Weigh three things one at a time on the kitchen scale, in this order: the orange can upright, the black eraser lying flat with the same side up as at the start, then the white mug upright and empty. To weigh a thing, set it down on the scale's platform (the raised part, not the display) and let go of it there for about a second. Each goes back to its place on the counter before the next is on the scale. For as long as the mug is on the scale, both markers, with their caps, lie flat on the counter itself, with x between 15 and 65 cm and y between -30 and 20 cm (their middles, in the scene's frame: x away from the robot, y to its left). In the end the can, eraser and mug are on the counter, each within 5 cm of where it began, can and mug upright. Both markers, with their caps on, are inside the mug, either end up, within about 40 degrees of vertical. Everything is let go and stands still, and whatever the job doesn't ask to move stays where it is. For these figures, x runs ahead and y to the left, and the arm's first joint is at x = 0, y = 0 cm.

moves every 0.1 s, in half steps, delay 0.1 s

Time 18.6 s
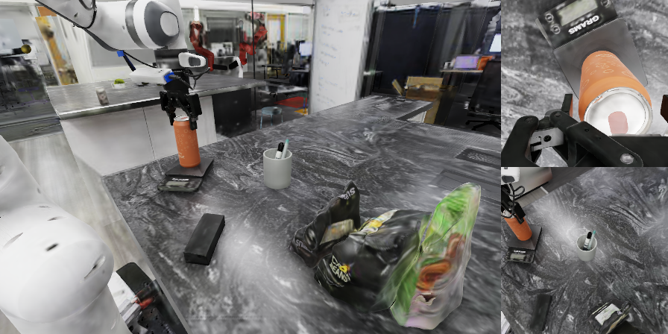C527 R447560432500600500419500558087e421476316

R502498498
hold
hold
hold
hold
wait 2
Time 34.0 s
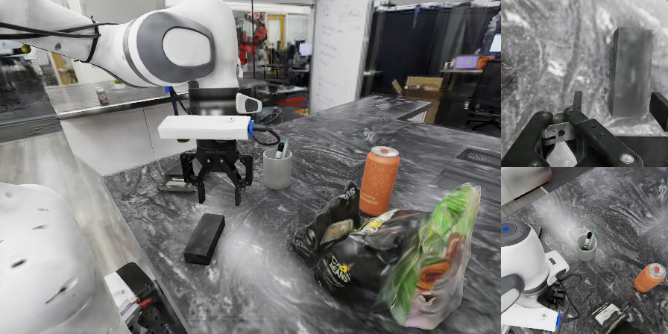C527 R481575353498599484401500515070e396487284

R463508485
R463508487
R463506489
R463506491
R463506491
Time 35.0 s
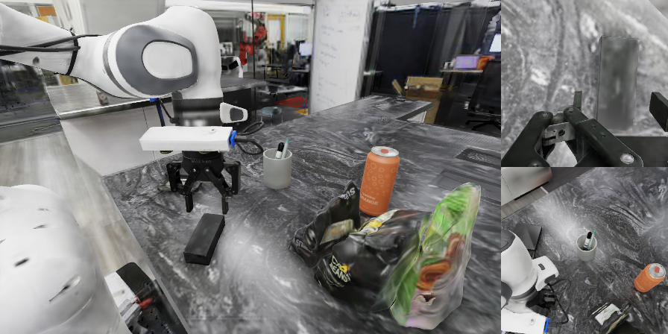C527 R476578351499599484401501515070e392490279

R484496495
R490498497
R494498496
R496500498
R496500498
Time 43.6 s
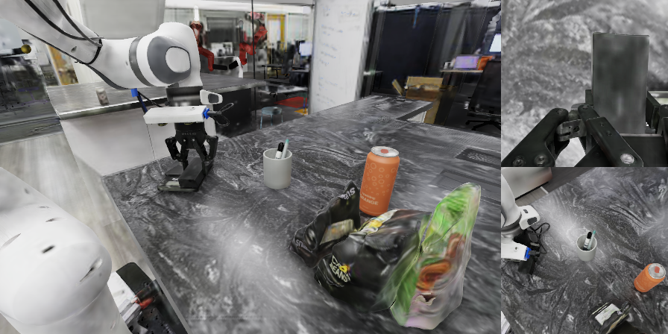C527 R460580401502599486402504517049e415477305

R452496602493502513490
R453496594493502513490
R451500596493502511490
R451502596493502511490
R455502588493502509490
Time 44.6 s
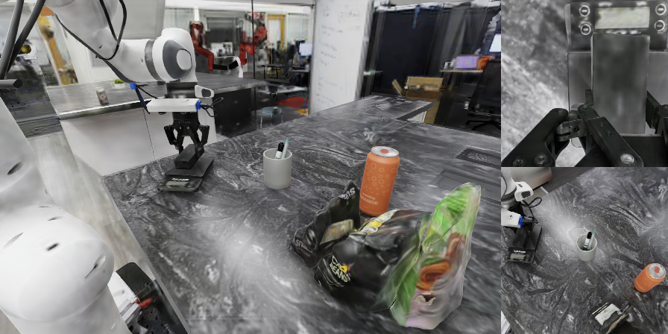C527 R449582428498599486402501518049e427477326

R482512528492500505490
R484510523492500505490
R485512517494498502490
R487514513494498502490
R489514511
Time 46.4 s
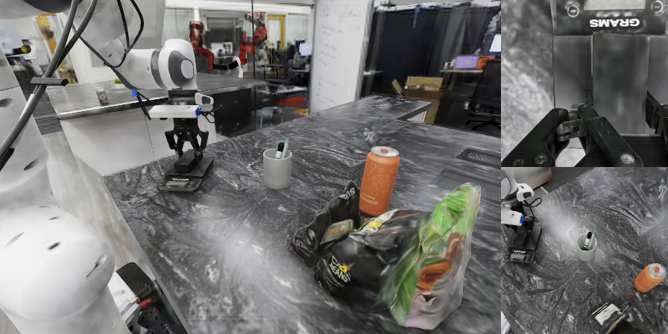C527 R447587433497599483402500518049e430479333

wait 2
R504502498
R504502498
R504500498
R504500498
R504500498
R504500498
R504500498
R504500498
R504500496
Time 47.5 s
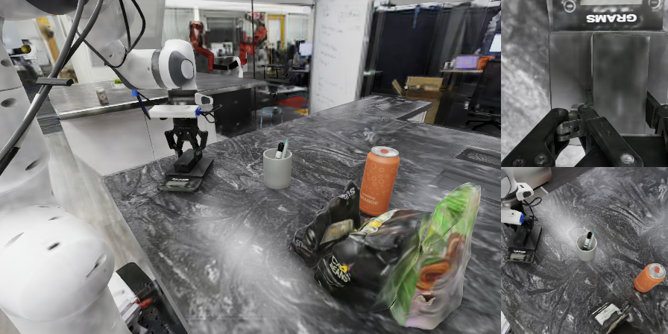C527 R446588433497599483402500518049e431479333

R502500496
R502500496
R500500496
R500500496
R500500496498500500521
R500500496498500500521
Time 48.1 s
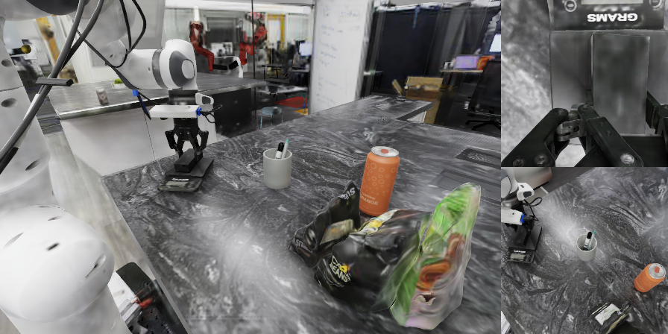C527 R447588433497599483402500518049e431479334

R500500496498500500521
R500500496500500500514
R500496496500500500505
R500494496
R500494498
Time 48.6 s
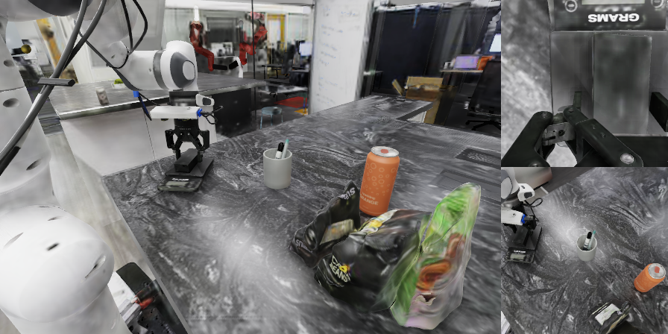C527 R447588433497598483402500518070e431479334

R498494498
R498494498
R498494498
R498494498
R498494498
R500494498
R500494496
R500494496
R500496496
R500496496
R500496496
R500496496
R500496496
R500496496
R500496496
R500496496500500500460
R500496496500500500460
R500498496500500500460
R500500496500500500460
R500500496500500500460
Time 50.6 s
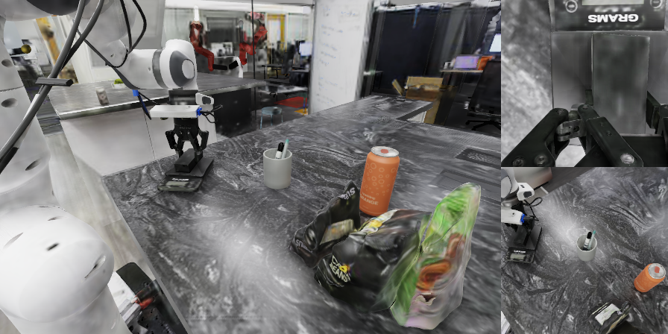C527 R447587433497599483402500518049e431479334

R500502496500500500460
R500502496500500500460
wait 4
R500490496
R500480496
R503474484
R506470473500502502490
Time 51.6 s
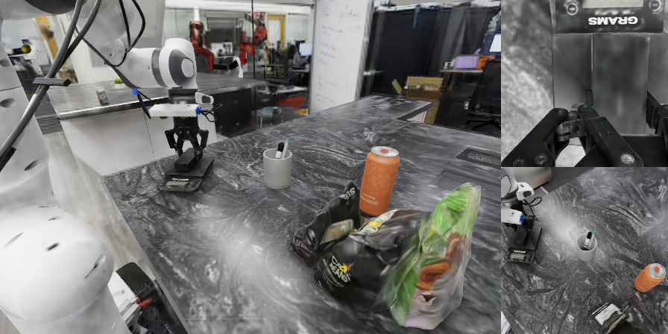C527 R447586432498598483402501518049e430479332

R514472449500504502490
R520476426500506504490
R515486437502504504490
R514490429502506506490
R514492421504506506490
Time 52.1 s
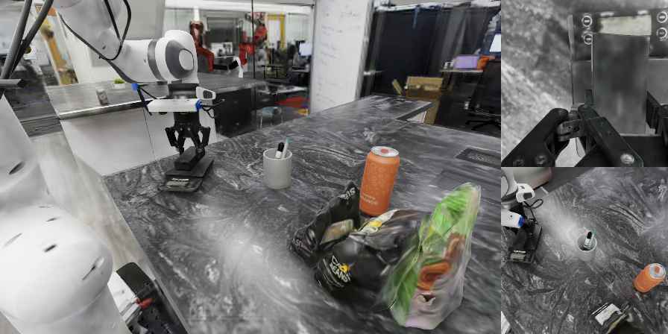C527 R451582424498598481402502522049e427477325

R514494423504506506490
R517494414504508506490
R517494410504508506490
R515496417504508506490
R515498415504508506490
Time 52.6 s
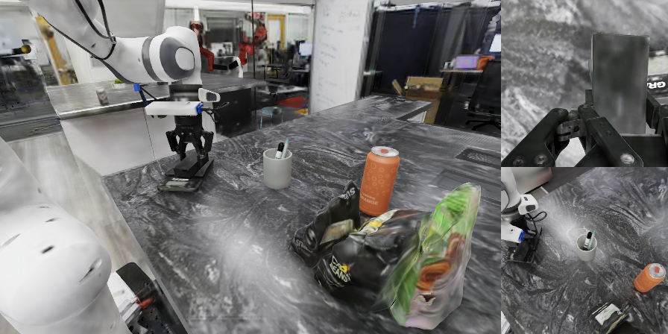C527 R456581408497598481404503528049e420476313

R517500410506510506490
R514500419506508506490
R515502417506510506490
R515502415506510506490
R514504423506510506490
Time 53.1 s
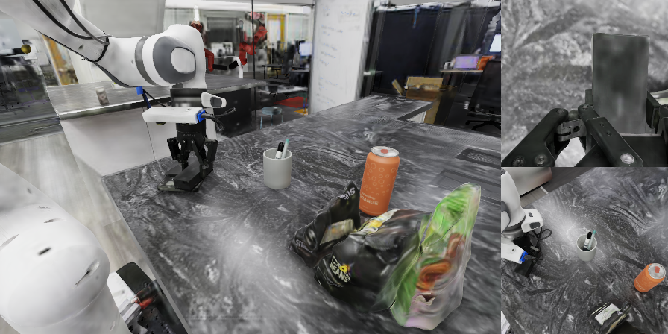C527 R461581392496598481406503535049e413477302

R516506421506510506490
R517508416506510506490
R516508424506508504490
R518510420506508504490
R521510416506506502490
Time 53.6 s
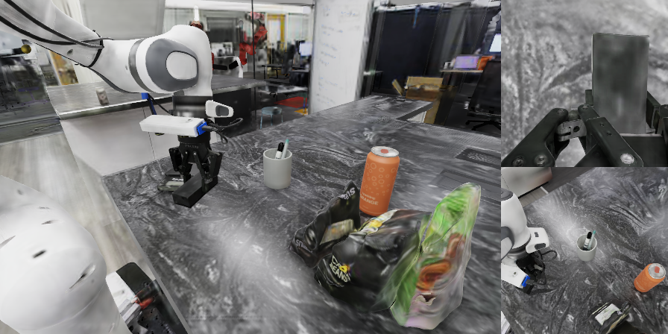C527 R464582377493598482410502543049e407480293

R522510422504504502490
R526514418504504502490
R529516413504504500490
R528516422
R526518426504502500490
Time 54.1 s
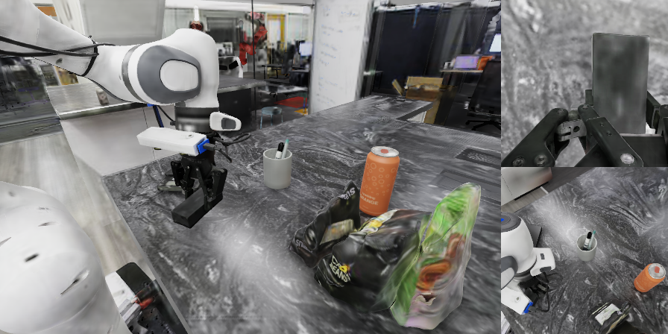C527 R469585362491598483413501548049e400484286

R521518434
R519518442
R515514463
R514516473
R513520481
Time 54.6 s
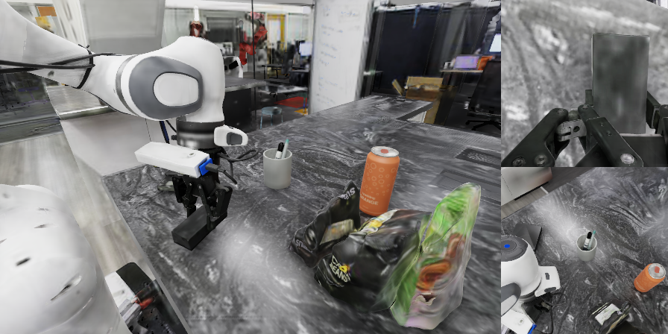C527 R471588353491598484414500550049e396487283

R515520485
R515522493504496500490
R516522499504496498490
R516524505506494498490
R517526507506494498490
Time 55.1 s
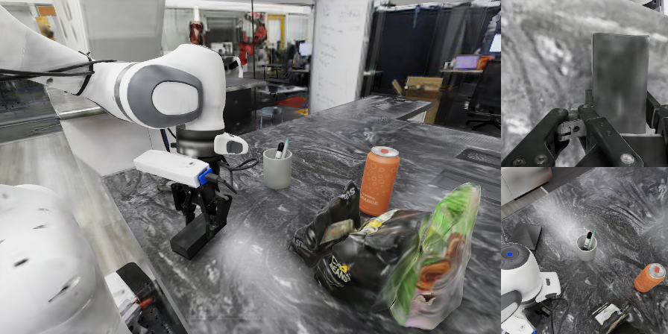C527 R471591350490598483414500550049e395488282

R517528507506494498490
R517524507504496498490
R517518507504496498490
R519514509504496498490
R519510509504496498490
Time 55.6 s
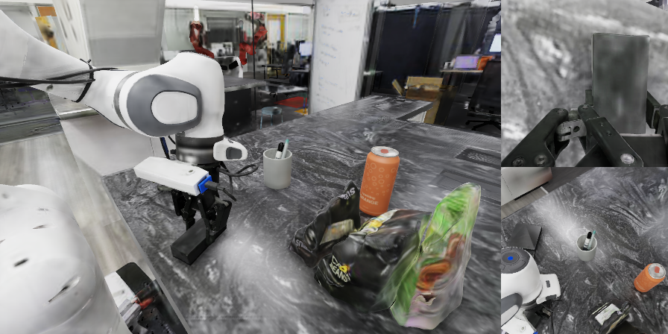C527 R470593350491598483414500550049e395488282

R519510509
R519508509
R517508509
R517508509
R517508509
R517508509
R517508509
R515508507
R510506503
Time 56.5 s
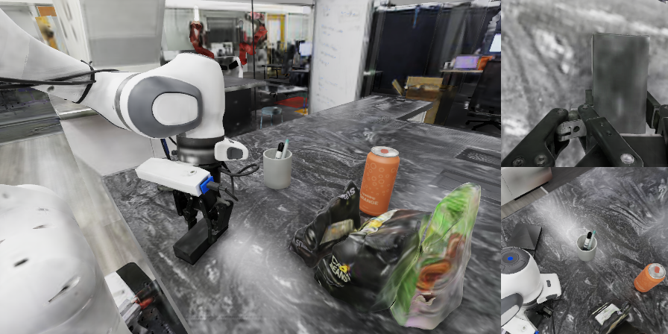C527 R472594350492598484413501549049e395488282

R506504502
R504502502
R504500502
R504500502
R504500502
R504500502
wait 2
R502500500500500500521
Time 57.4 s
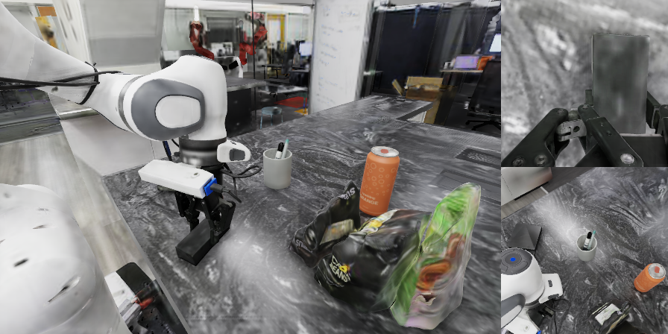C527 R472595351492598485413500549049e396487283

R502500500500500500521
R502500500500500500521
R500500500500500502514
R500498500500500502505
hold
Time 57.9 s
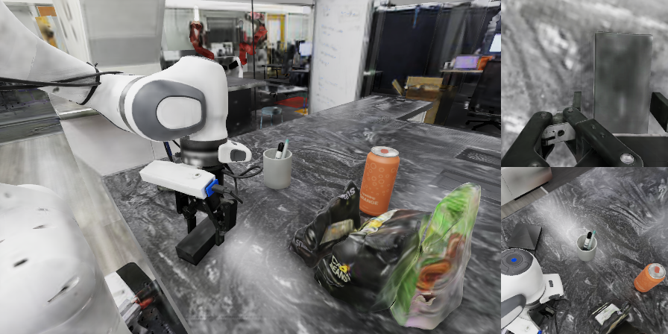C527 R473595351492599485413500549070e396487283

hold
R498496500
R498496500
R498496500
R498496500
R498496500
R498478500
R498460500
R500452502
R498448502
R505452514500500500500
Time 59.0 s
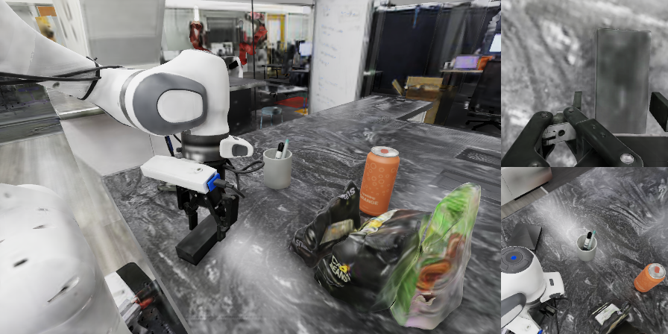C527 R474592351492599486413500549070e396487283

R512456523502500500500
R523456542504500498479
R533456558508500497479
R529464556506500500483
R533466568510500499492
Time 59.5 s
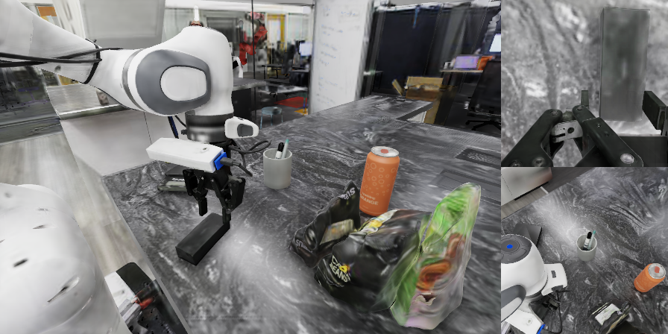C527 R480583357496599490413502549049e398486285

R538468577514500497500
R534472578516500497500
R535470586520500496500
R535468589522500496500
R531470586522500496500
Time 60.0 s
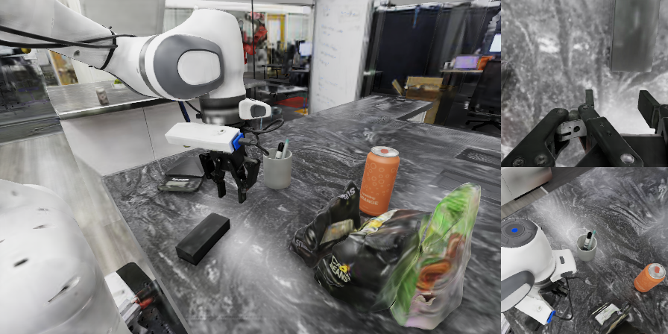C527 R488578367502600497413503549049e402483289

R533468588522500496500
R535468591524498496500
R531470588522498498500
R533470590524498496500
R536468593524498496500
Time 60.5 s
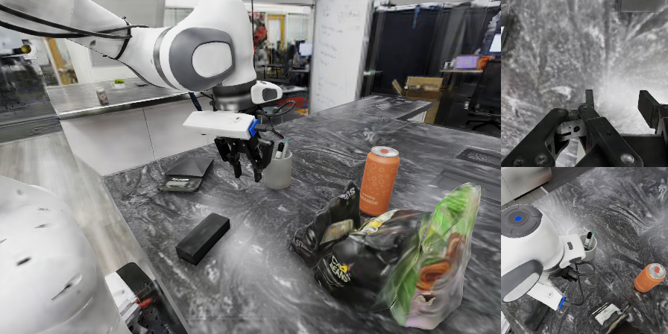C527 R498572380509599510413503549049e408480293

R531470588522498496500
R531468590522498498500
R534468594522498498500
R531470588520498498500
R533470592518498499500
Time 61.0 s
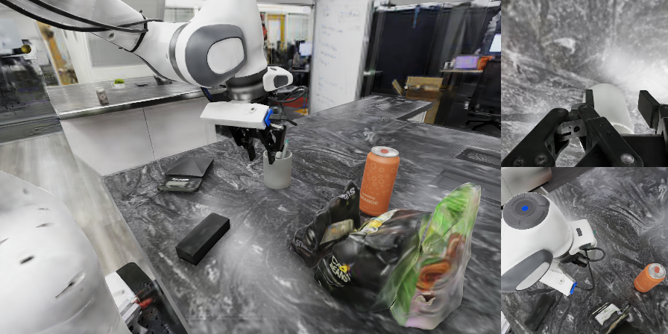C527 R506567391515597520413503549049e413478297

R536468593518498499500
R531470590516498499500
R529472584512498501500
R522476576508498503500
R516478569508498505500
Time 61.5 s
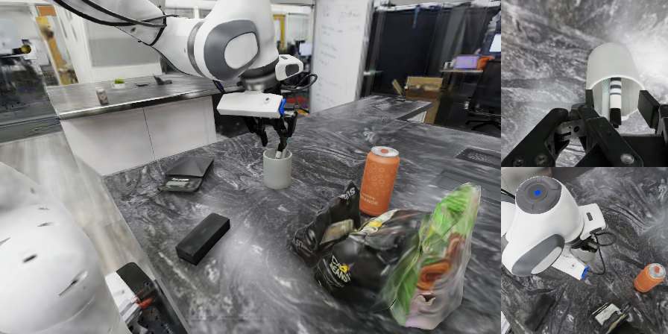C527 R515563402519595527413503549049e420476303

R511480563506498506500
R504482556506498506500
R500484550506498506500
R494486545504498506500
R491486543504498506500
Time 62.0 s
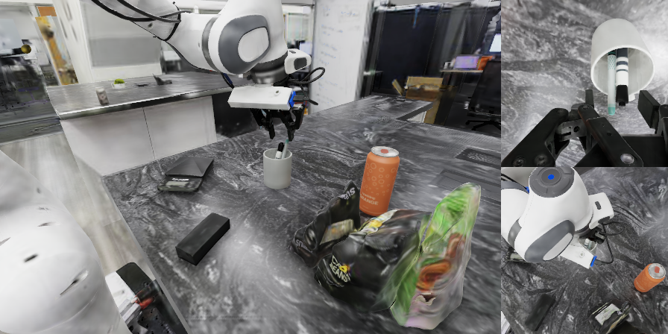C527 R520560409519594528413503549049e424476308

R491486541505498508500
R489486541505500508500
R487488535505500508500
R482490531505500508500
R478490528505500508500
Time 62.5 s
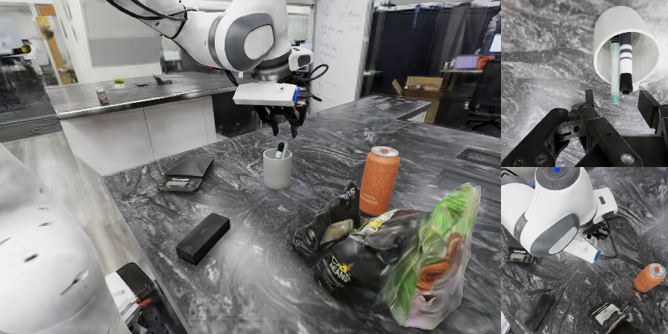C527 R523559412520594528413504549049e427476310

R476490524505500508500
R474490524505500508500
R474492522505500508500
R474492522503500508500
R474492522503500508500
R474492522503500508500
R474492522503500508500
R474492522503500508500
R475494518503500508500
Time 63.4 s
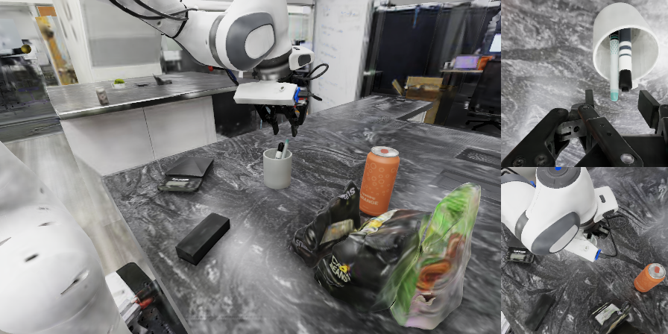C527 R522559413519594529412502548049e427476311

R483496511502500506500
R492498505
hold
hold
hold
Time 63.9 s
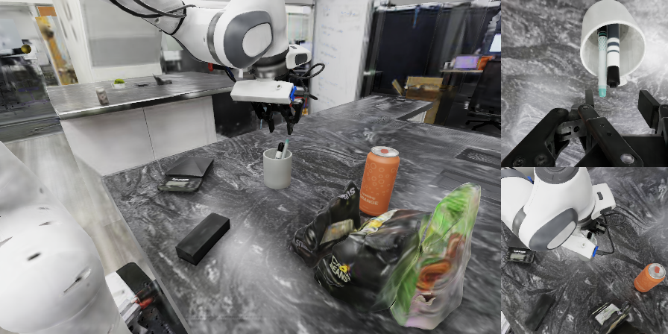C527 R520558415517594530412500548049e428476311

R500512504500506502500
R503526510500510502500
R505538514500510500500
R507544517500508500500
R512542519502506496500
R511536517502504496500
R509530515504504494500
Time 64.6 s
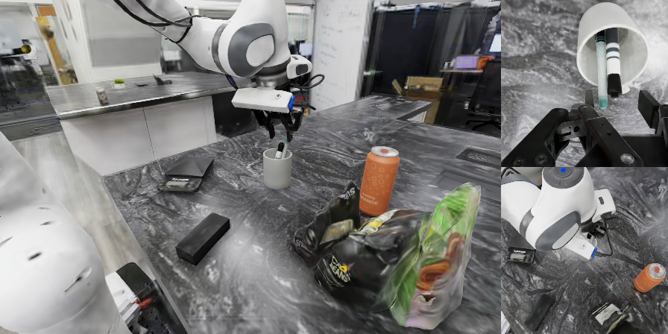C527 R520565417515595528414498552049e430476314

R507524513504502494500
R505522512504502494500
R505522510504502496500
R505522510504502496500
R503518508504502496500
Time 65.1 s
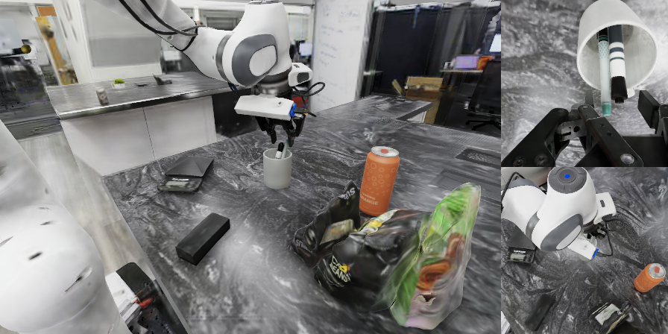C527 R521568418515595528414499552049e432476317

R503512508504502496500
R500506506504502494500
R500502506504502494500
R498502506504502494500
R500502504504502496500
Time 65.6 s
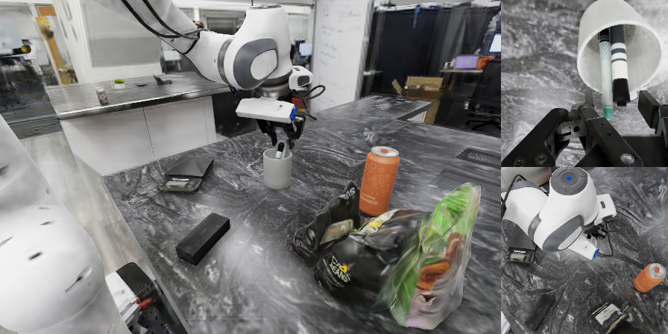C527 R522570418515595528415499552049e433476318

R500502504504502496500
R500502504504502494500
R500502504504502494500
R500502504504502494500
R500502504504502496500
R500502502504502496500
R498504500
R500504500
R498504500
R498504500
R498504500
R498504498
R500504498
R498504498
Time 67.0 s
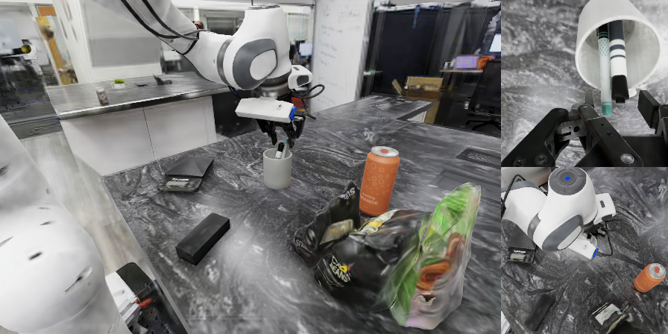C527 R522570419516594528415499552049e433476318

R498504498
R498504498
R500504496
R500504496
R500502496
R500502496
R500502496502500498460
R500502496502500498460
R500502496502500498460
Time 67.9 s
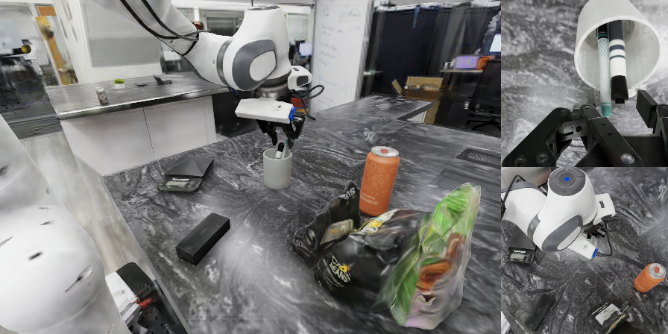C527 R522570419516594529415499552037e433476318

R500502496502500498463
R500502496502500498472
R498504496502500498474
R498504494500500498474
R496504494500500498474
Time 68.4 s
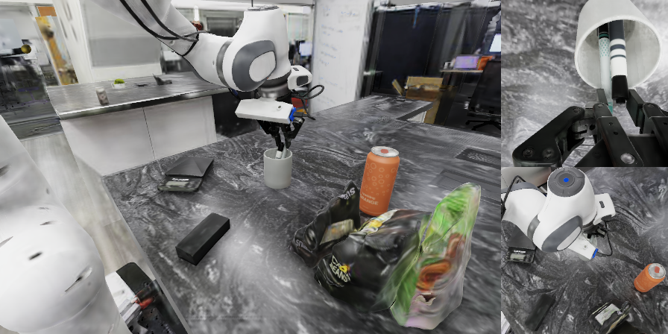C527 R522570420517594529415499552026e433476318

R498504494
R498504494
R498504494
R498504494
R498484496
R500464500
R504430506
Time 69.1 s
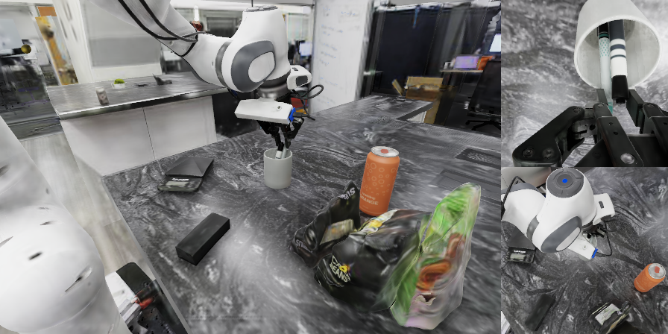C527 R522570420518594530415500552026e432476317

R509398509
R511382511
R513378509
R512400505494502502490
R510424501492502503490
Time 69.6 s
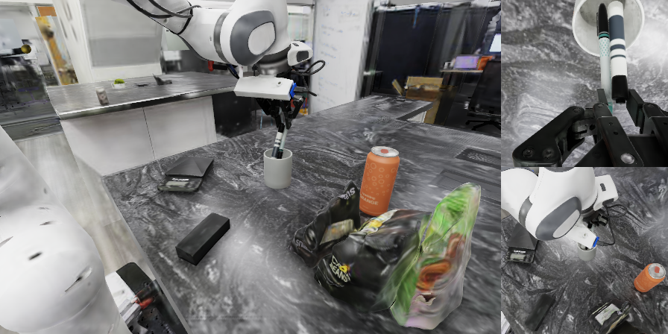C527 R523555423518593532415499552026e430476315

R494450498488500505490
R476466496484500505490
R449482494477498510490
R429492494469496514490
R441492493473496512490
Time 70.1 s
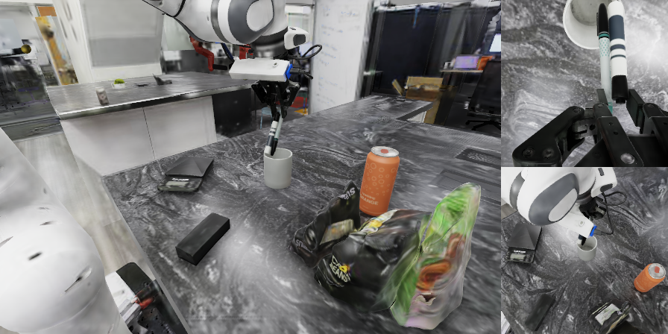C527 R516549424514596526414498551026e430476316

R437506493469494514490
R435520495463494517490
R448520496465494515490
R448528504461494515490
R450538506455492518490
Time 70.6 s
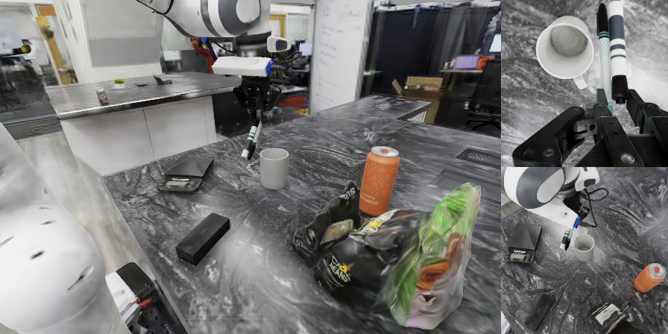C527 R502554423503599510412498547026e431476319

R466528505463494513490
R471536508461494515490
R471544508455494516490
R480528506463496511490
R483538511461494511490
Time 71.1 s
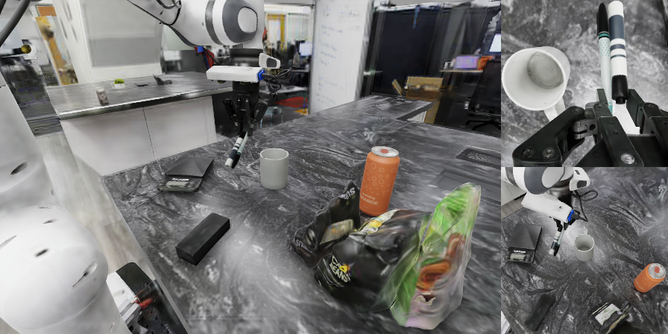C527 R492564423492599489410497543026e437479329

R481546512457492513490
R489534507463494511490
R491546511461494511490
R493554513459494511490
R495548510461494509490
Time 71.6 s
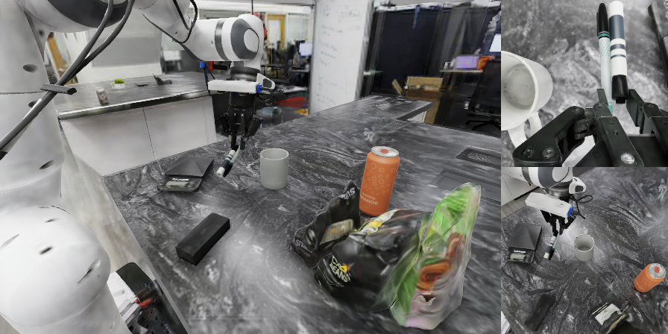C527 R487575424484594469408497538026e444484342

R499552514464494507490
R505546514468496505490
R507538511472496502490
R509528509474496502490
R511514507480498500490
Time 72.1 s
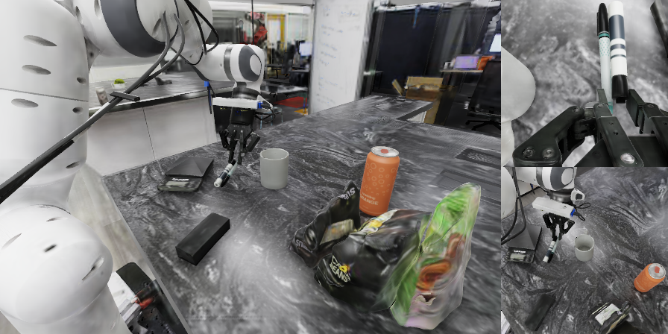C527 R484588426480587455406497535026e450492353

R512506505484498497490
R514502503488500497490
R512498499488500497490
R512498499490500497490
R512500499490500495490
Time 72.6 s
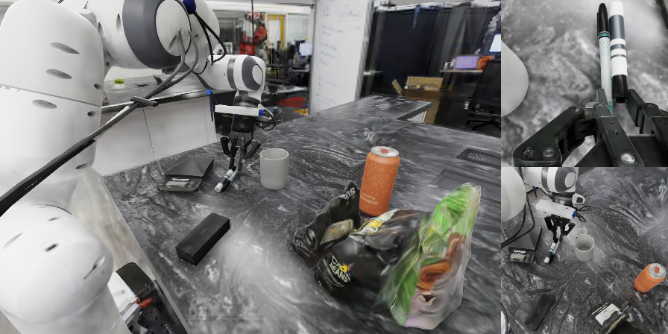C527 R484592426479585452406496535026e453495357

R512502499490500495490
R512506499490500495490
R512504499490500495490
R512500499492500495490
R512496501492500495490
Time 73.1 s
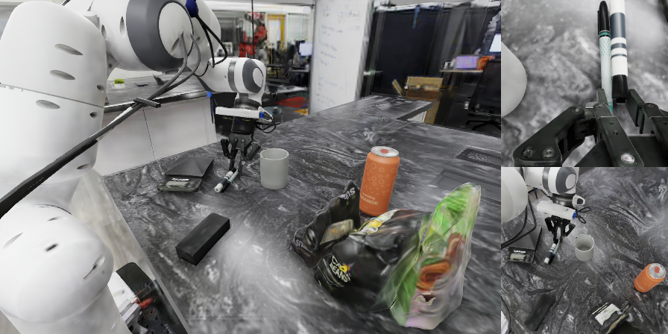C527 R484594426478584451406496535026e453496358

R512494501492500495490
R512494501492500495490
R512494501492500495490
R512492501492500495490
R512492501492500495490
R510492501494498496490
R510492501494498496490
